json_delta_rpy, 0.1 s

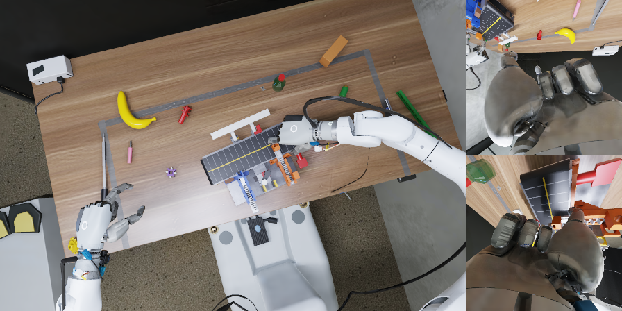R 492 -101 125, -1 1 -100, -70 -72 0, 53, tips -68 -134 231, -66 -198 231, -28 -145 132, -7 -147 129, 13 -153 122. L 453 358 270, 26 -55 -80, 96 22 16, 53, tips -72 137 219, -74 202 221, -33 152 123, -12 154 120, 8 159 113. Camera 404 98 1133, 10 -3 -99, -28 -96 0

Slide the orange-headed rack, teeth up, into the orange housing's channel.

{"right": {"position": {"x": -1.9, "y": -0.6, "z": 0.4}, "grip": 0.58}, "left": {"grip": 0.57}}
